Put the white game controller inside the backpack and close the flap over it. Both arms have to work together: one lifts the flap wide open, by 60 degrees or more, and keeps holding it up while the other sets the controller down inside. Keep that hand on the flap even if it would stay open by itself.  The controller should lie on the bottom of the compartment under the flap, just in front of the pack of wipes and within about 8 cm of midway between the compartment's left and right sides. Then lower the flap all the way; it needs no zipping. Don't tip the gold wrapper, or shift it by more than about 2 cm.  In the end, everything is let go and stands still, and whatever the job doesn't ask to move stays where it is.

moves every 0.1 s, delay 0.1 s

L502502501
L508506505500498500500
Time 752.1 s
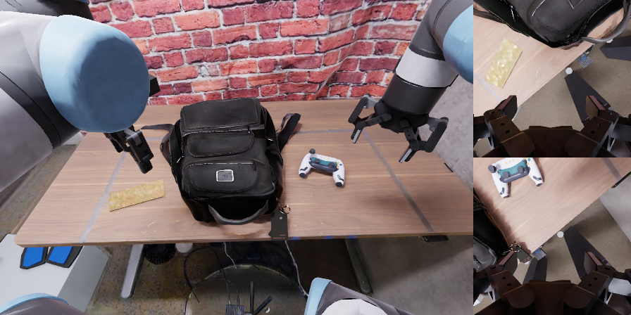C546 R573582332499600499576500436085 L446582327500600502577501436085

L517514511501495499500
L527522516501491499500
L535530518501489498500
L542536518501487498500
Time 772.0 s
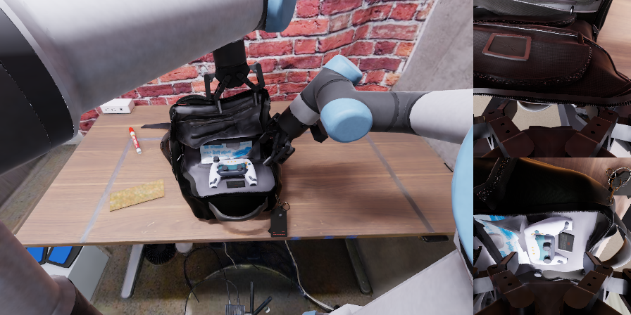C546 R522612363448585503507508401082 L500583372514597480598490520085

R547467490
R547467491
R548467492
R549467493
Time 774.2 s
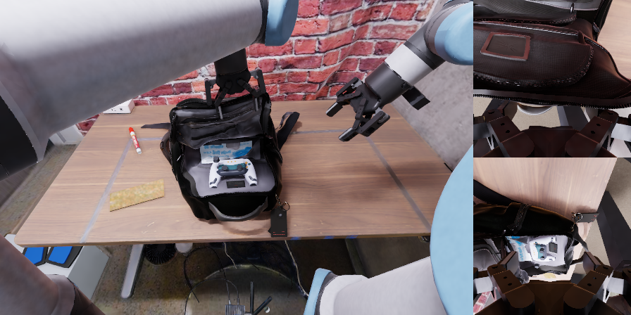C546 R559587358448585504507509401082 L500586369513598487598490519085

L502505488506500500500
L502505488506501500500
L502507488506501500500
L502508486508501501500
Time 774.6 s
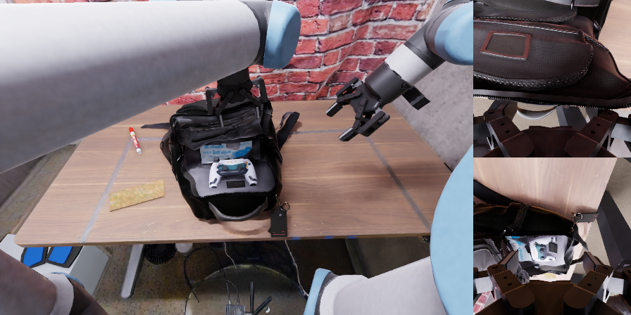C546 R559587358448585504507509401082 L501589364513599495598489518085

L502508487508500501500
L502508487508500501500
L501507488506500500500
L501508488506500500500
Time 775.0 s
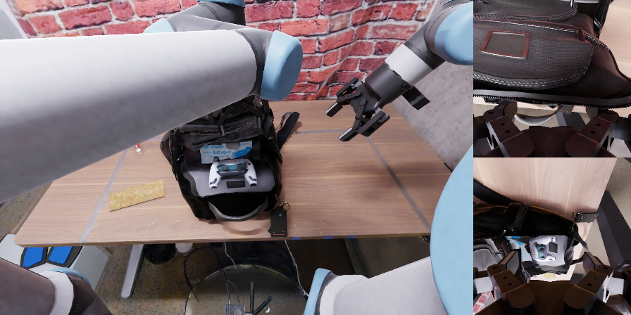C546 R559587358448585504507509401082 L502592360511599504598488517085

L502509489506500500500
L502511489507500501500
L502511489507500501500
L502511489507500500500
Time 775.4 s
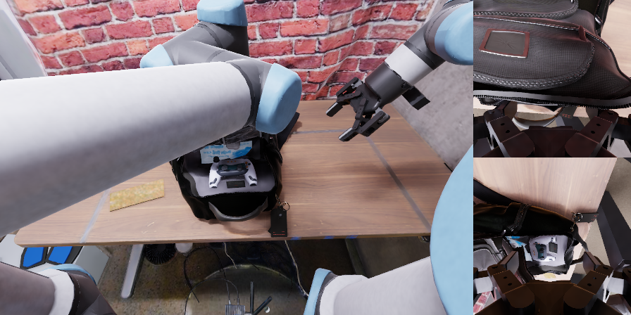C546 R559587358448585504507509401082 L502596356510599511598488516085

L502510489507500500500
L501506492505500500500
L501507493504500500500
L501509493505501500500
